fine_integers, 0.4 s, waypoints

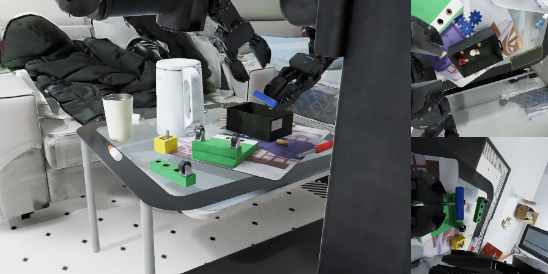R 204 -88 144, -2 84 -54, 93 21 29, 7. L 276 -87 214, 15 -64 -75, -26 -76 60, 44. Camera -527 573 387, 80 -50 -33, -53 -85 0
20362,-8802,14423,-13256,-19483,-10418,687,27647,-8669,21352,24294,-2592,3028,4373

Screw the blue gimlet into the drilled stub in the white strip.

22778,-10658,13803,-13587,-18215,-10982,0,24675,-6274,20456,23930,-1231,2922,4422
